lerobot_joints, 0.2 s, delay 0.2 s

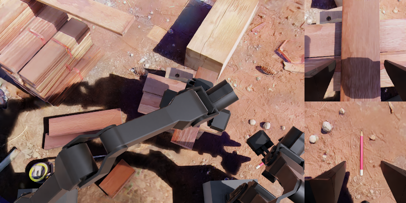R joints -41 73 10 -4 7 15, 133 -423 78, 20 -34 -92, -85 -53 1, 56. L joints -63 133 113 -51 -15 -38, 274 -171 184, 37 -17 -92, -40 -92 1, 81. Camera 13 -28 975, 34 -2 -94, -4 -100 1
{"right_j1.pos": -41.2, "right_j2.pos": 73.1, "right_j3.pos": 9.5, "right_j4.pos": -4.1, "right_j5.pos": 7.0, "right_j6.pos": 15.3, "right_grip.pos": 65, "left_j1.pos": -63.4, "left_j2.pos": 132.5, "left_j3.pos": 112.5, "left_j4.pos": -51.1, "left_j5.pos": -14.8, "left_j6.pos": -37.5, "left_grip.pos": 95}

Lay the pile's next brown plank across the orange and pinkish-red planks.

{"right_j1.pos": -41.2, "right_j2.pos": 73.5, "right_j3.pos": 10.1, "right_j4.pos": -4.4, "right_j5.pos": 7.0, "right_j6.pos": 15.1, "right_grip.pos": 67, "left_j1.pos": -63.1, "left_j2.pos": 130.8, "left_j3.pos": 115.2, "left_j4.pos": -55.8, "left_j5.pos": -14.8, "left_j6.pos": -37.7, "left_grip.pos": 95}
